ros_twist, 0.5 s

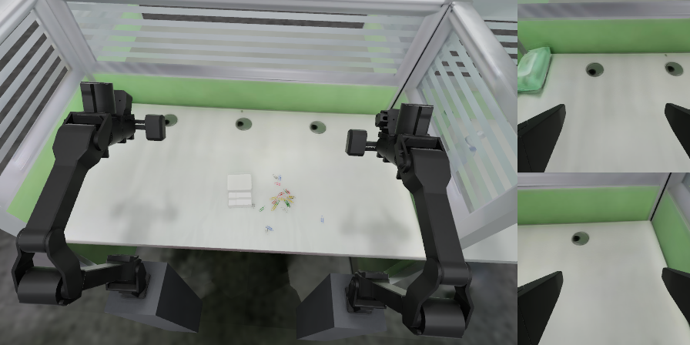R 350 -317 281, 78 -3 -63, -1 -100 3, 86. L 357 316 281, 78 2 -63, 2 -100 -1, 86. Camera -143 -21 845, 54 1 -84, 6 -100 3

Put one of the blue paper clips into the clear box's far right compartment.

right_twist: {linear: {x: -0.045, y: 0.040, z: -0.086}, angular: {x: 0.02, y: 0.26, z: 0.00}}
right_gripper: {position: 0.076}
left_twist: {linear: {x: 0.000, y: 0.000, z: 0.000}, angular: {x: 0.00, y: 0.00, z: 0.00}}
left_gripper: {position: 0.086}
